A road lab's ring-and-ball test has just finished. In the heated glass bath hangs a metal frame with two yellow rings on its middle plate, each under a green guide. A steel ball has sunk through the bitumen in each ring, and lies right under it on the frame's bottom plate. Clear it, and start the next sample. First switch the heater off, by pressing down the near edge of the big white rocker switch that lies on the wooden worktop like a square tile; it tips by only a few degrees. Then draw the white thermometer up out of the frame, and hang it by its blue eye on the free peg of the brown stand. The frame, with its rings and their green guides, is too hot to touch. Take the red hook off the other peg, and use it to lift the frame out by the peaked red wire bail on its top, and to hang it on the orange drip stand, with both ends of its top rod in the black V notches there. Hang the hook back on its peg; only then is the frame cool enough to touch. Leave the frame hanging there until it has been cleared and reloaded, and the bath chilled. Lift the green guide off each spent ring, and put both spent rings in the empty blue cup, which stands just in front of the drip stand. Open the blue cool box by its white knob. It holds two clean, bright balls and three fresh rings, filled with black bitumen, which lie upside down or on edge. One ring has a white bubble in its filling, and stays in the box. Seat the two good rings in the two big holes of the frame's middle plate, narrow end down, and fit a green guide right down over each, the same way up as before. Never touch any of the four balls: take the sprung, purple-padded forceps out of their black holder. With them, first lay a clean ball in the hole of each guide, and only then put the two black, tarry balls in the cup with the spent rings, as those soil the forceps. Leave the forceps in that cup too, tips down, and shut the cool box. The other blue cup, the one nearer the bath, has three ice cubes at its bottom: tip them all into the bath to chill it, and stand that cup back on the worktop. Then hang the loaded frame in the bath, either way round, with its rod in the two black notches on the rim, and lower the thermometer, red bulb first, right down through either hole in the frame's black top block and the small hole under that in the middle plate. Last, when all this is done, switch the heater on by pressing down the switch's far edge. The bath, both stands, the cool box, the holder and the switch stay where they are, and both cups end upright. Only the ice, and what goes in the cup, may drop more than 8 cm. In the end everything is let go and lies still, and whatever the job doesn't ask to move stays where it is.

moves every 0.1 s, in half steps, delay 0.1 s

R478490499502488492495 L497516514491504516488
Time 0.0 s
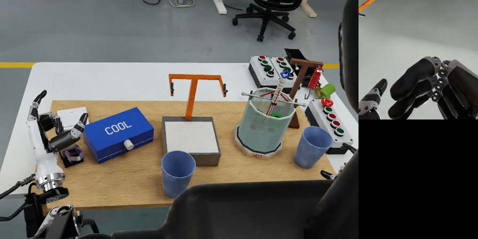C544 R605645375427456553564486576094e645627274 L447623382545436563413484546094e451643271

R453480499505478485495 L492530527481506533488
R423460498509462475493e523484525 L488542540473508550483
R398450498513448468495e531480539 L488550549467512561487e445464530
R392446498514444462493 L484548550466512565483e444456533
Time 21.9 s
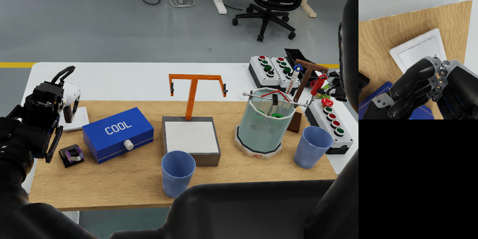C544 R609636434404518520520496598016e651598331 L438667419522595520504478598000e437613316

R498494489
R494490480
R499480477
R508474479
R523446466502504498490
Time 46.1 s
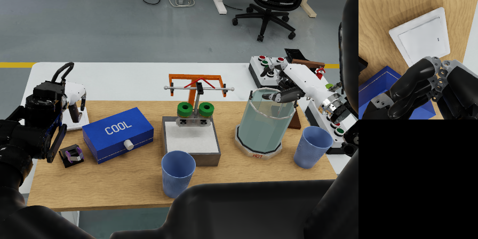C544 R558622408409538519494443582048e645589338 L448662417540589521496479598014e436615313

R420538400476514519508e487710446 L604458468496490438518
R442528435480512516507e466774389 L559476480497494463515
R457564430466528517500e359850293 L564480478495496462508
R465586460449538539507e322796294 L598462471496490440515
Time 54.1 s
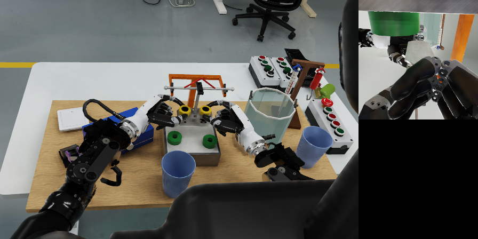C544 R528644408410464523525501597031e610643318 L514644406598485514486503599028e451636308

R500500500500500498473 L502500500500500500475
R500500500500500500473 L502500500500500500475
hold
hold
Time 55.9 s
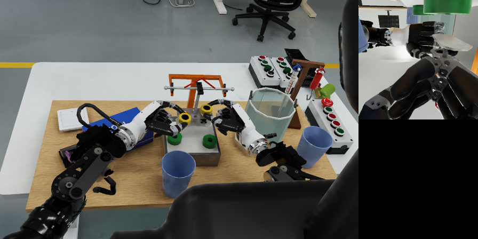C544 R528641408409464523524501597030e614641320 L513642391600498509491502600028e442634297

R506488481 L492532409502516568490
R512494464 L495536407504512570490
R518504444499498494490 L496528430503506556490
R520506433500494490490 L495518456504504542490
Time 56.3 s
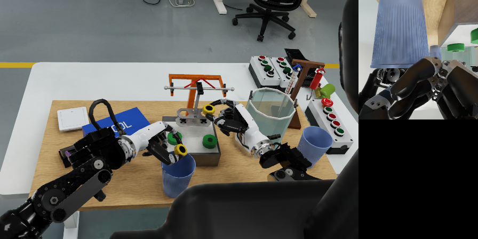C544 R530639401409466522523500597030e619640319 L512649373590545501500499600028e433626293

R513506429500478469490 L496508481502502521530
R504510431501462447490 L499498496501500504530
R505498438508456440490 L498498502500498500520e491482506
R504498440508456440490e556428556 L498498500500500500505e489480506
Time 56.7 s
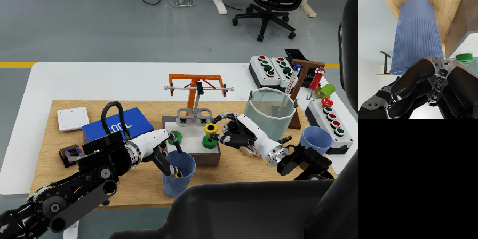C544 R530642385400497498499496600030e631633321 L512651370585552500501498600048e432624293

R503496447506464450490 L498498502
R499494457506470458490
R497496477502482478490
R499492496503496496490
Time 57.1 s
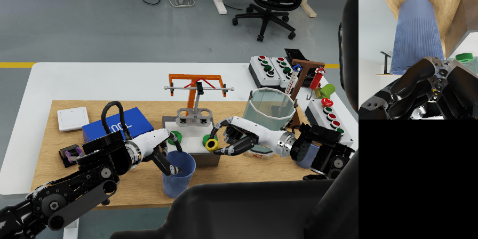C544 R530641376406526478476497597030e637624329 L511650370585553500501498600049e431622294

hold
hold
hold
hold
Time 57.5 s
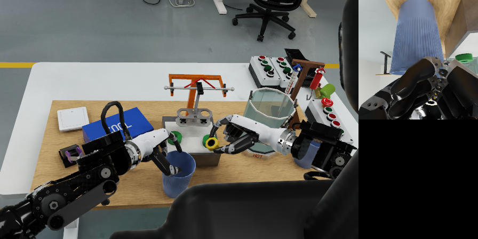C544 R530641377406526478477496597030e637623330 L511650371585553500501498600049e431622294

hold
hold
hold
R478508496500498498490 L481488502515508507491
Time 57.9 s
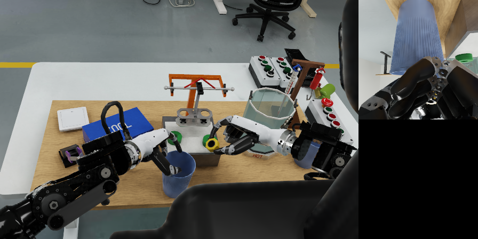C544 R530641376406526478477497597030e636623331 L511650371585553500501498600049e430620293

R459516490503496495490 L462478505527518516491
R430524482502492488490 L438478514539526528495
R411530476501490484490 L423476525550534537500
R421522478500490490490 L415498546546534544500
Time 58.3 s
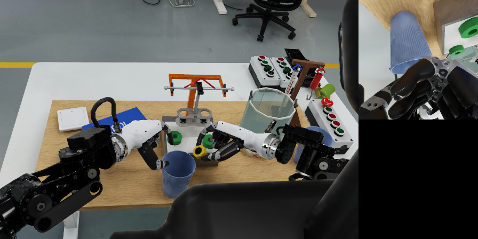C544 R518648373410535475472498596030e628625334 L501645373574567501525471592044e426614291

R440518482497490495490 L415518564543532548500
R471514492498496498528 L422538570546530546500
R491502496500498500528 L427552569548528547500
R498500500500500500519e502488511 L439560547551524541500
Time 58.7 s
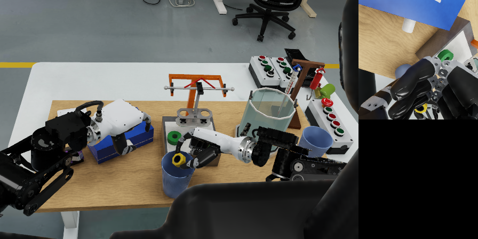C544 R511650371411536471468499595046e620626338 L484652387547587515558457569044e425611293

R500502500500500500506e504486511 L447558530554522534500
R501498506 L474562515533514519500
R502500502 L500558512513504507500
L509530508
